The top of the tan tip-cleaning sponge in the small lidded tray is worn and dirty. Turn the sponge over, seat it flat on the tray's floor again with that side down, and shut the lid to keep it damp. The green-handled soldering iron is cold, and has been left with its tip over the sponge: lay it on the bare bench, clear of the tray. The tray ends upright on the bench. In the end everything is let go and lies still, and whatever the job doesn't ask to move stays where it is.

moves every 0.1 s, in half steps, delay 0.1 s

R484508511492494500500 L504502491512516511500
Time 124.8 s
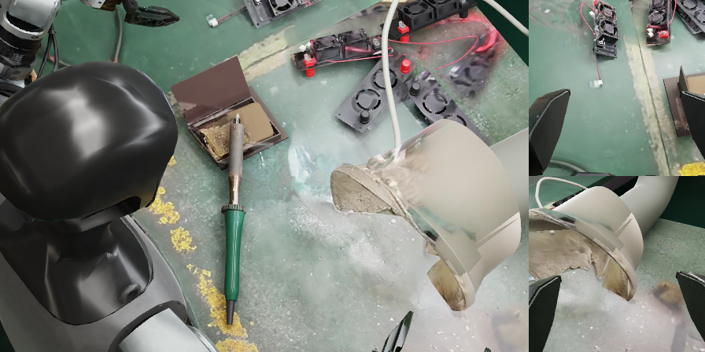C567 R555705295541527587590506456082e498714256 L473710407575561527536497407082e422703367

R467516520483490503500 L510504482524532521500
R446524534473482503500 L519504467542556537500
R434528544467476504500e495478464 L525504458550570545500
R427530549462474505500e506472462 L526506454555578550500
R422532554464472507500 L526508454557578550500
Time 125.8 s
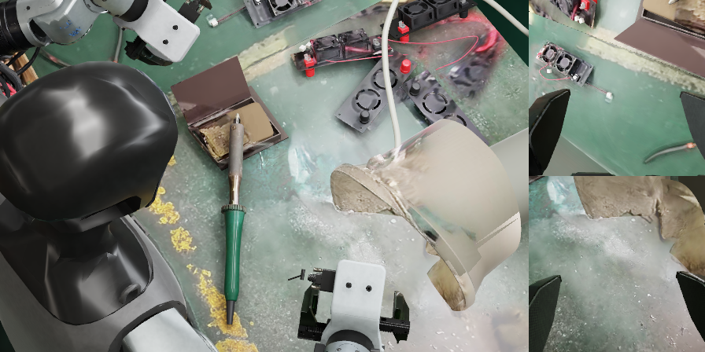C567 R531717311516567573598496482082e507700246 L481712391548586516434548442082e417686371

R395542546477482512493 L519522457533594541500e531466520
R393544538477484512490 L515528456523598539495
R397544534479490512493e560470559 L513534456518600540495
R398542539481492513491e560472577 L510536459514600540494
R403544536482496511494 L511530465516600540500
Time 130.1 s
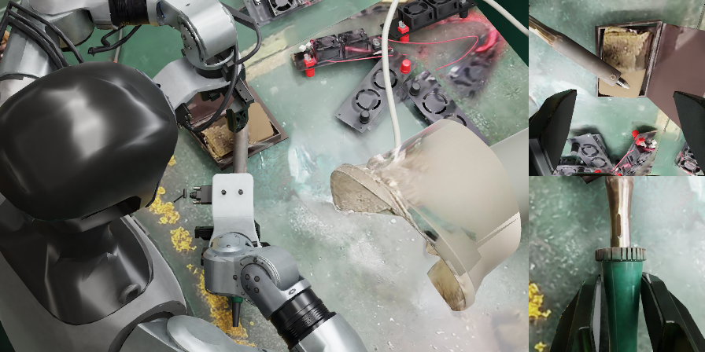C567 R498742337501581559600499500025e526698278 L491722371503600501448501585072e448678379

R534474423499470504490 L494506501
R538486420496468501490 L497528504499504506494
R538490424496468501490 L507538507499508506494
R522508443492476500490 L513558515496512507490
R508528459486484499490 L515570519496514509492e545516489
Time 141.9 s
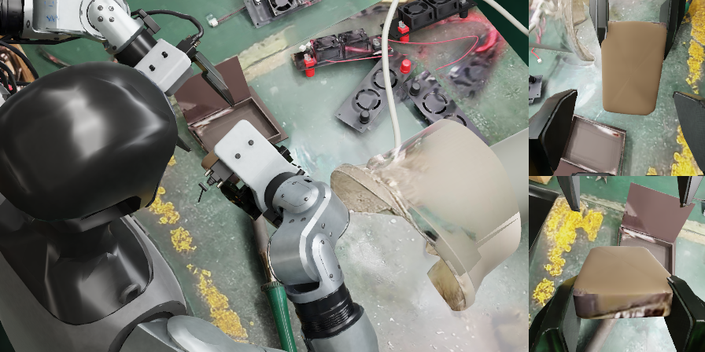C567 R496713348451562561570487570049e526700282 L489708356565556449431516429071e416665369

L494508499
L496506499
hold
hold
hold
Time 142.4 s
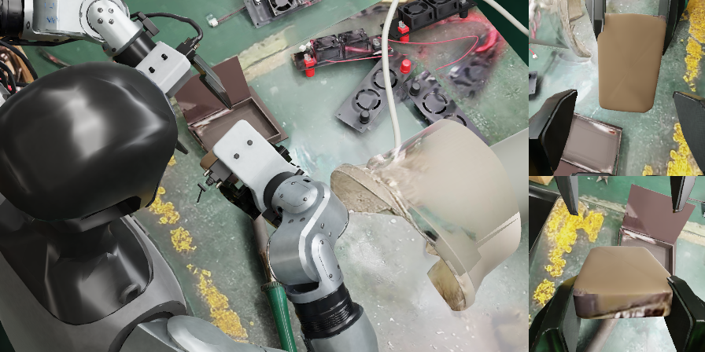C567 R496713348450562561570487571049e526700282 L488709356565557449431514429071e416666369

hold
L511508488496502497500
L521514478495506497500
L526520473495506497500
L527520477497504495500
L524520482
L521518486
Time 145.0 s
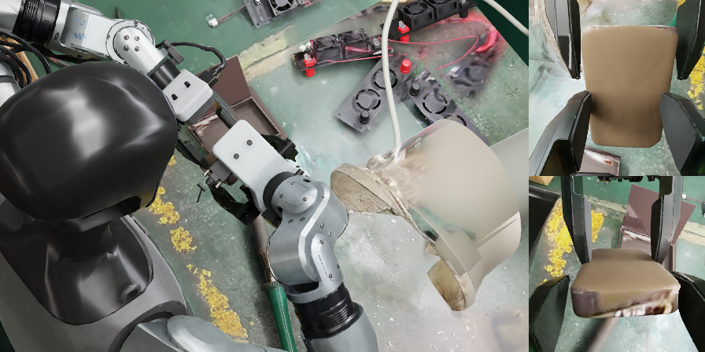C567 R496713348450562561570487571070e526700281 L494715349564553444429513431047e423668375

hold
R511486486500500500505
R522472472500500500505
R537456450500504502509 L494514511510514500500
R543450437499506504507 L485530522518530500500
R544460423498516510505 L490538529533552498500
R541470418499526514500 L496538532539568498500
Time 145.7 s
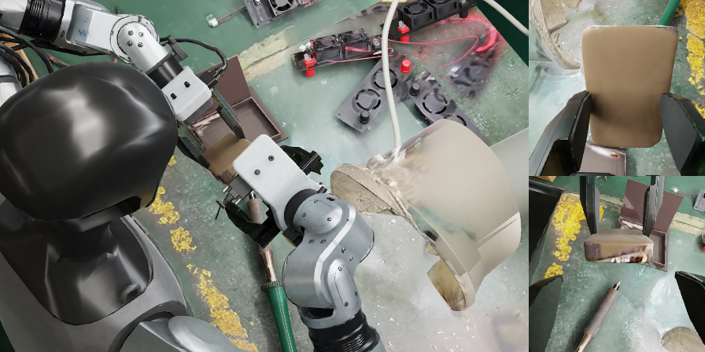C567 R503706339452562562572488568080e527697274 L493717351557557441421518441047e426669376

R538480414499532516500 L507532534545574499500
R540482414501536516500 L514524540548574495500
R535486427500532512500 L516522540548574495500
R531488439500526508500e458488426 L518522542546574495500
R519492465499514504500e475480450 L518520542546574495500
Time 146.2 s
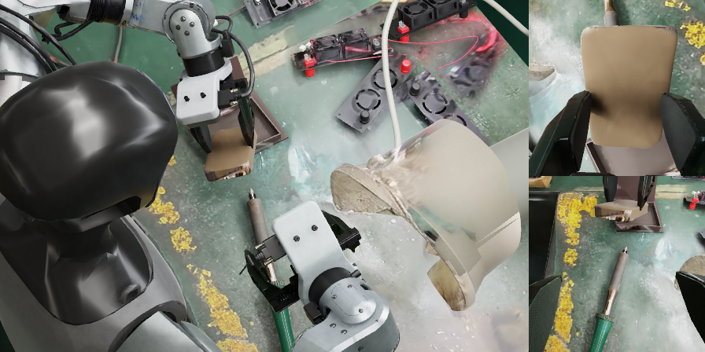C567 R511703321460558571587499549081e519698256 L494725357520577440404527502047e442673379

R507494485502506502500 L520518543546574493500e575524491
R504494501 L518516542546574493500e573520484
L520518543546574493500
R503504496e497484485 L511520539548574495500
R501504496e497480483 L505518534548574495500
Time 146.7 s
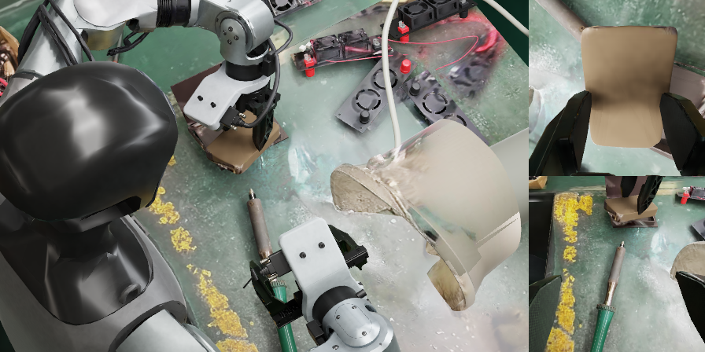C567 R512702318463557573589499546081e517696250 L498731364494594465425518564047e459677377

L501516527540564496500
L500514518533554496500
L502506511519530498500
L504500503509514498500
L506496499
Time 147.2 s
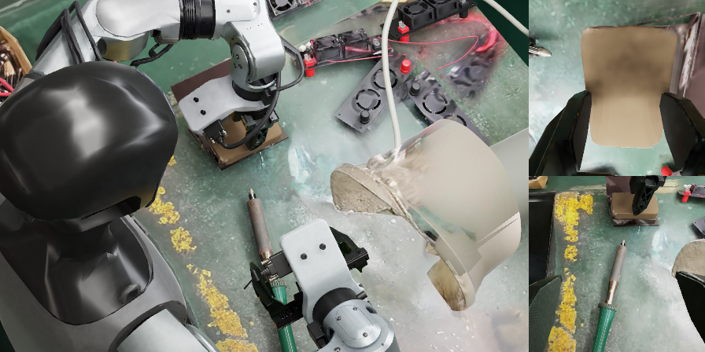C567 R512702317462557573589500546081e516695249 L497735369486599494456500590047e465678374

L507496497
L506496499
L507496497
L504496499
L504496499
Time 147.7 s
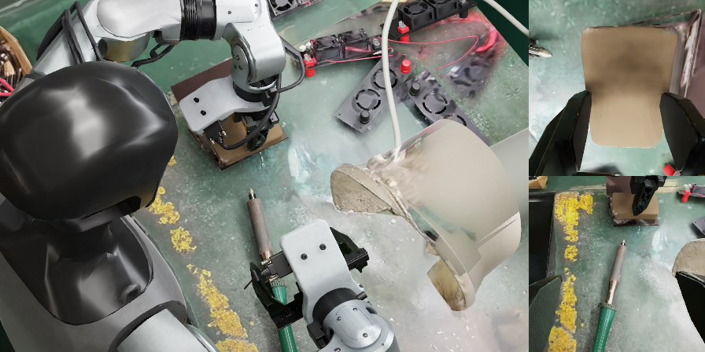C567 R512702317462557573589500546081e516694248 L498735368487599494457500590047e465678374

hold
hold
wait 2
L490502518500500498500
L480506537503502496500
L478516540
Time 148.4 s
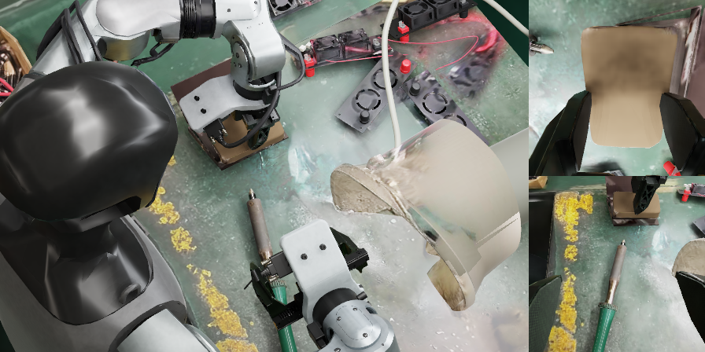C567 R512702317462557573589500546081e516694248 L498734370488599494457501590047e465678374

L480524531502500498500
L488528518
L492528511
L497528505
L495530503
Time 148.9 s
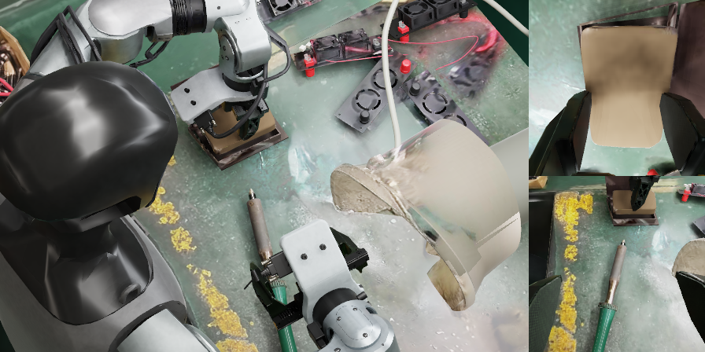C567 R512702317462557573589500546081e516694248 L495739374490599495457501590047e463681375

L495522503
L495512505
L495506503502500502512
L494506501500500502512
L494506501500500502507
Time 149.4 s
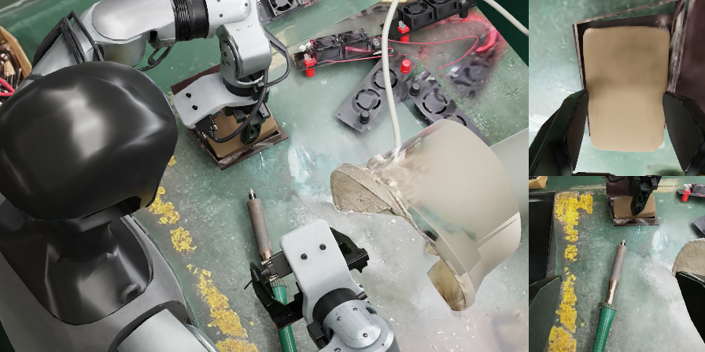C567 R512702317462557573589500546081e516694248 L495742374491599495457500590055e463683374

L494506501
L494504501
L496502501
hold
hold
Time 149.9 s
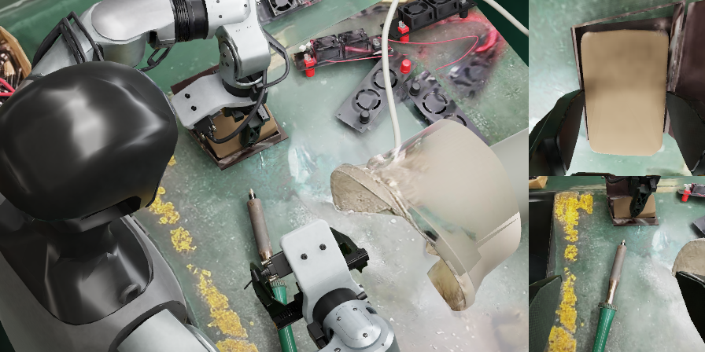C567 R512702317462557573589500546081e516694248 L495742374490599495457500590059e462683375

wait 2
L500502500505498493500
L502504500507496487500
L505502497510496482495
L509502498510496480495
L507502495507498485489
L507500495504500493491
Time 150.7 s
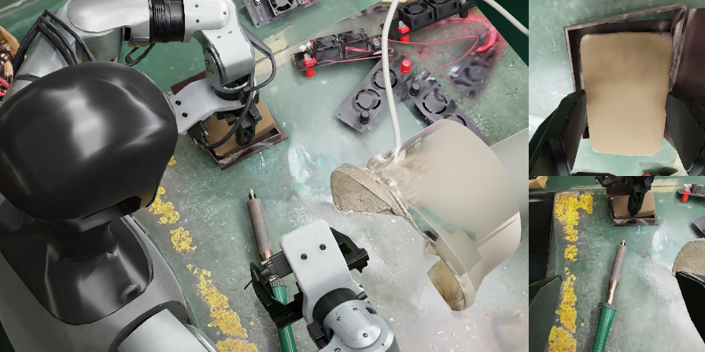C567 R512702317462557573589500546081e516694248 L494743375499600500454499589053e456684377

L507500495501500496495
L505500497
L505500497
L503498496
L502498498
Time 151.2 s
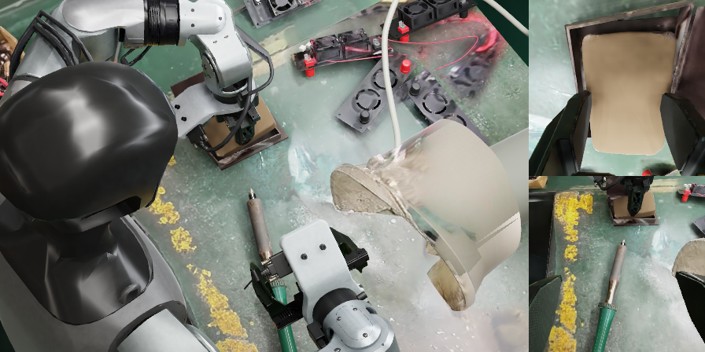C567 R512702317462557573589500546081e516694248 L495743375501600502454499589047e455684377

hold
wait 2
L495500497498502502500
L489500494497502504500
L491502494494502511500
L493506495490504518500
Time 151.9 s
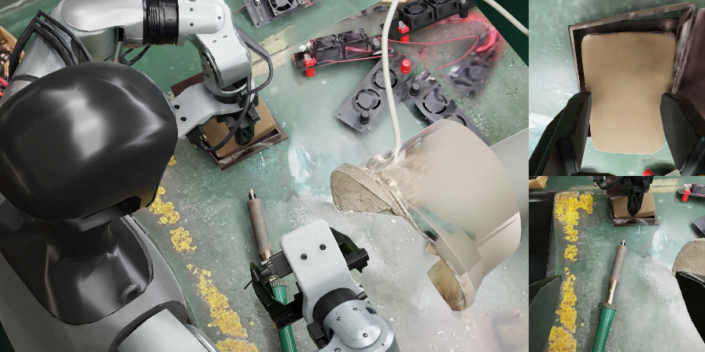C567 R512702317462557573589500546081e516694248 L494743374501600500454500589047e455684377

L496510499489504524500
L494512501487502524500
L493508503493500517500
L493502505498500508500
L495500505501500504507
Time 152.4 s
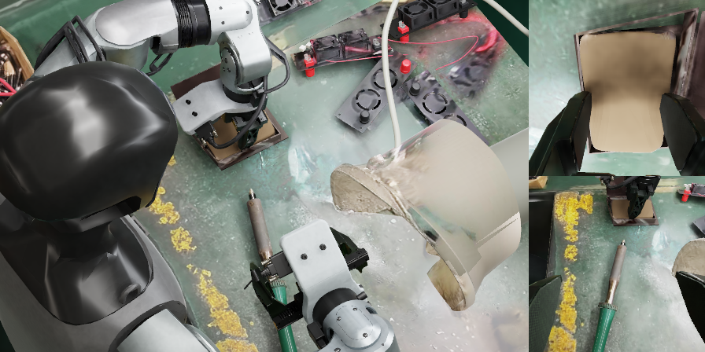C567 R512702317462557573589500546081e516694248 L494745373488599493456501590047e464685374

L497498504502502502507
hold
hold
hold
hold
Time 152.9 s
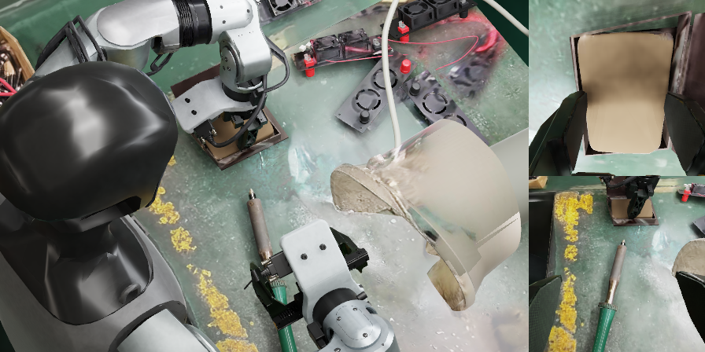C567 R512702317462557573589500546081e516694248 L494745374487599493456500590053e464685373

hold
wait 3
L500492500500500500505
L500484500500498500505
L498456502501498494500
L495434503502498490500
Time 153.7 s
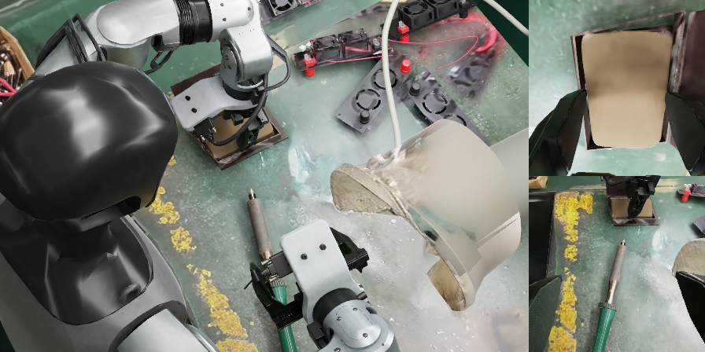C567 R512702317462557573589500546081e516694248 L494742374487599494457499590057e463683374

L493426507509502475480
L491432506514504462480
L486432520520504453470
L487434524522506449480
L478450549518506461479
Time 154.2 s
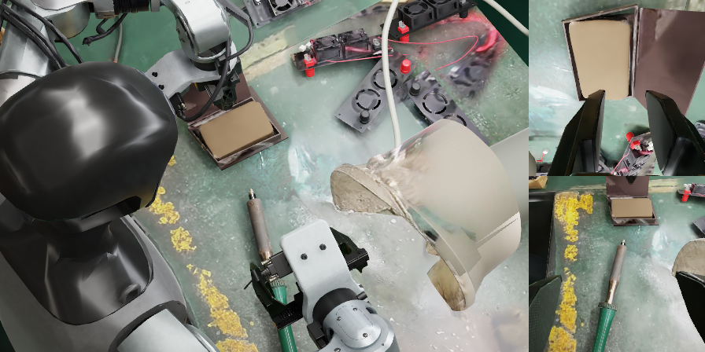C567 R512702317462557573589500546081e516694248 L490727379509599505456500590025e446675379

L470464567511506474487
L467482571506504489486
L466492569503500496493
L478498540
L487498524
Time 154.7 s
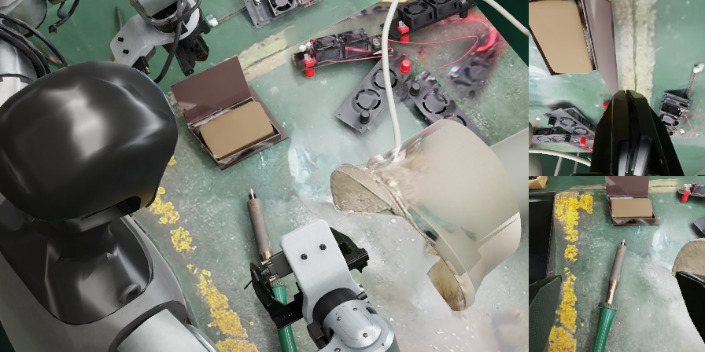C567 R512702317462557573589500546081e516694248 L484721391524596510459501591000e435673379

L495500507
L495500505
hold
L497500504
hold
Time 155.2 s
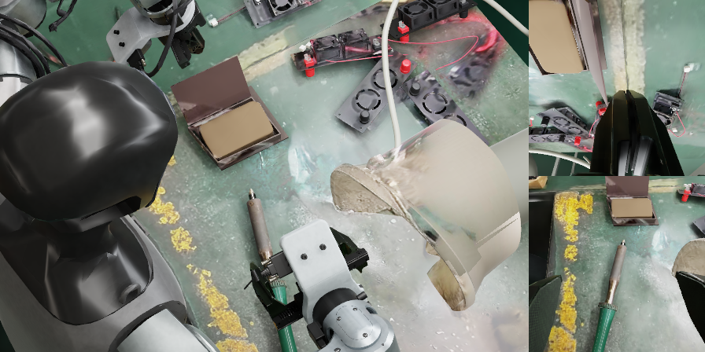C567 R512702317462557573589500546081e516694248 L483721393524596510459500591000e435673379

hold
hold
hold
L500520500
L500538500
L511544486
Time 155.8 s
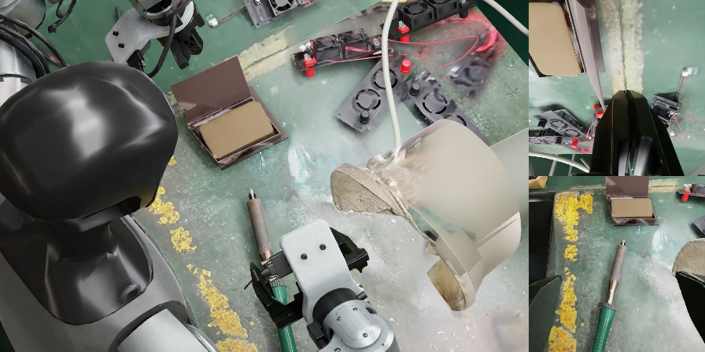C567 R512702317462557573589500546081e516694248 L482722393524597510458501591000e435673379

L524542470
L535524446
L541510429
L543510419
L543516419
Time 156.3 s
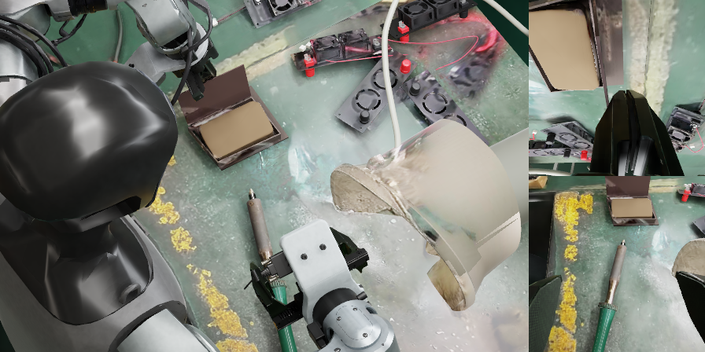C567 R512702317462557573589500546081e516694248 L487730385524596512458499591000e436678379

L537532430
L529546438
L521552455
L516552473
L509540487
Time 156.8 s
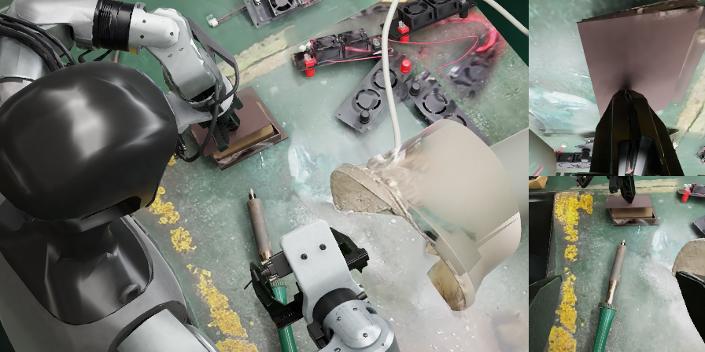C567 R512702317462557573589500546081e516694248 L495738372524596510458501591000e442684379

L503530495
L502516498
L501508496
L499506494
L497506493
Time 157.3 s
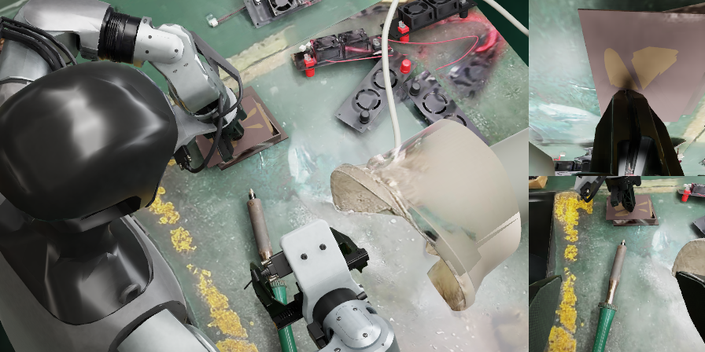C567 R512702317462557573589500546081e516694248 L496742371525596511458500591000e443687378

L497506493
L497506493
L497506495
L497506495
L497506495
L497506495
L497506495
L497506495
L495506495
L495484497500502502526
L494462499500502502526
L485424503498502502540
L479400512498500498539
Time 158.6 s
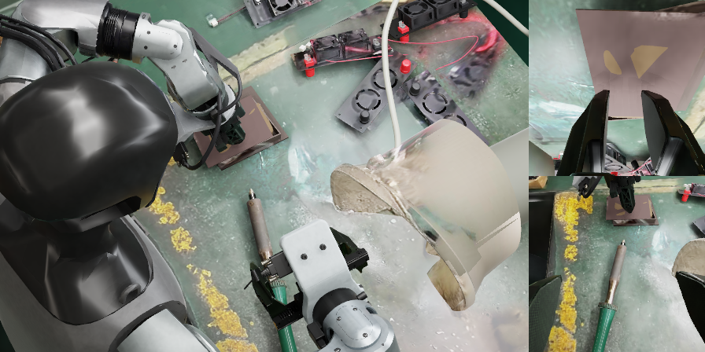C567 R512702317462557573589500546081e516694248 L494739372524596512458499591029e442685379

L473402511498502498540
L475418505496504499528
L486452499496504499514
L495478497
L502492498
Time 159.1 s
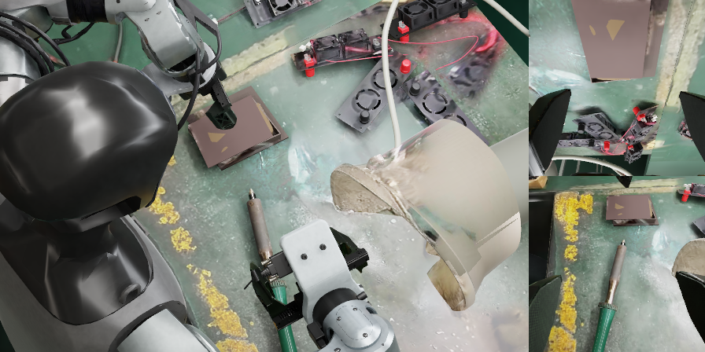C567 R512702317462557573589500546081e516694248 L489723375524596512459499591080e437675379

L502492500
L502492500
L504492499
L504494499
L502496500
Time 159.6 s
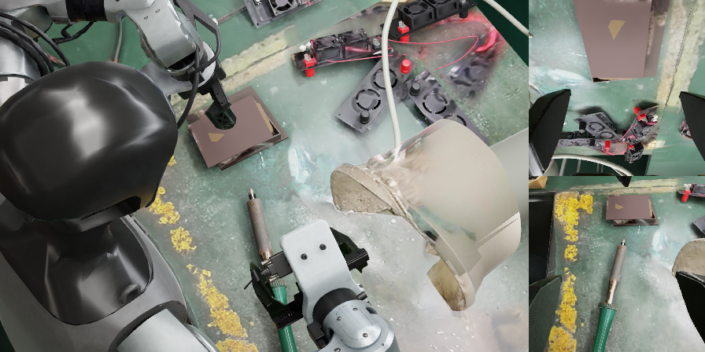C567 R512702317462557573589500546081e516694248 L489723375524596511459500591081e437675379

hold
hold
hold
hold
hold
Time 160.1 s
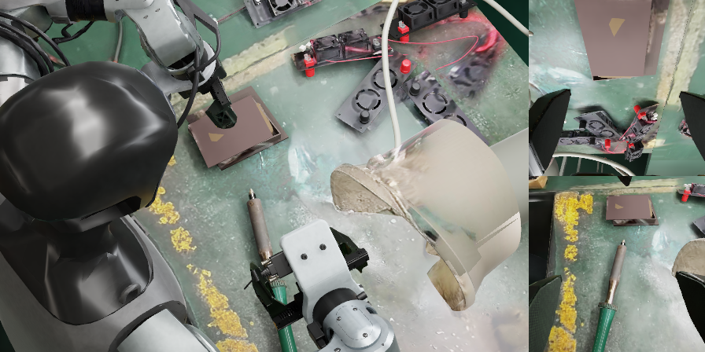C567 R512702317462557573589500546081e516694248 L490722375525596511459500591081e437675379

hold
hold
hold
hold
hold
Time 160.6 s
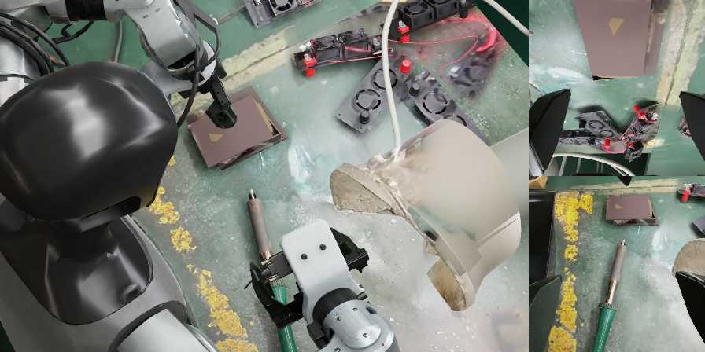C567 R512702317462557573589500546081e516694248 L490722375525596511458500591081e437675379

hold
hold
hold
hold
hold
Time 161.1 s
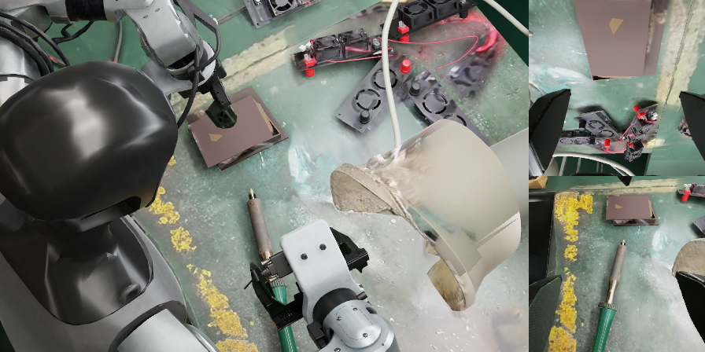C567 R512702317462557573589500546081e516694248 L490722375525596511458500591081e437675379

done
